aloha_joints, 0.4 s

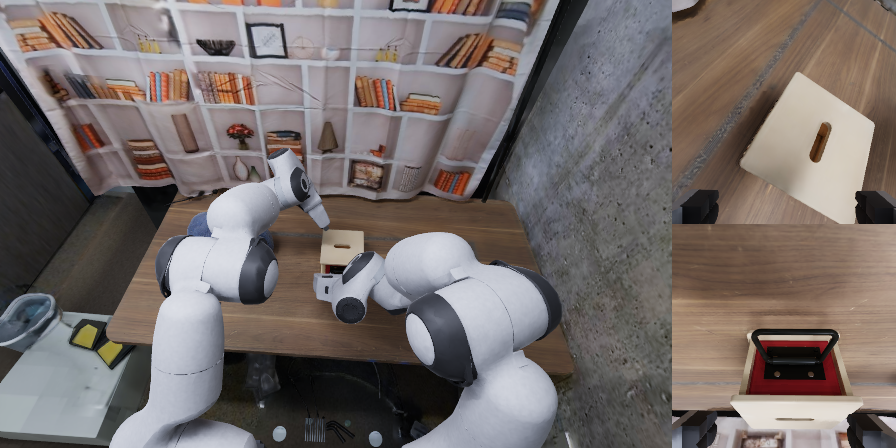R joints 9 14 14 -135 -128 157 9, 495 -33 151, 73 1 -68, -1 100 1, 78. L joints -7 39 -4 -85 -27 119 109, 684 65 194, -10 -43 -90, -84 -44 31, 78. Camera -68 1 1072, 64 1 -76, 5 -100 3
[-0.116, 0.677, -0.064, -1.486, -0.479, 2.075, 1.904, 1.00, 0.155, 0.245, 0.248, -2.361, -2.237, 2.741, 0.160, 0.99]

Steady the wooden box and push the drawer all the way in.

[-0.116, 0.631, -0.057, -1.531, -0.460, 2.063, 1.910, 1.00, 0.151, 0.200, 0.243, -2.411, -2.197, 2.755, 0.123, 1.00]
